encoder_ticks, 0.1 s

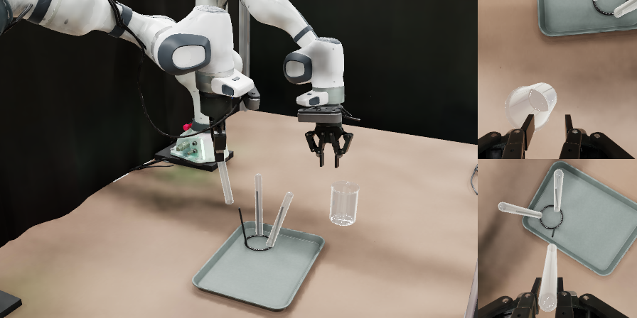R joints 21 10 33 -108 0 121 15, 359 -23 294, -3 12 -99, 59 -80 -12, 21. L joints -33 7 12 -130 -7 145 73, 531 318 178, 11 -9 -99, -99 -1 -11, 41. Camera 954 -1038 767, -43 82 -38, 88 47 0
2287,2165,2425,820,2051,3429,2223,21,1669,2133,2182,574,1972,3700,2884,41

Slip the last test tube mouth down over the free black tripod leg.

2297,2167,2419,830,2035,3427,2237,0,1655,2181,2191,619,2043,3678,2829,40
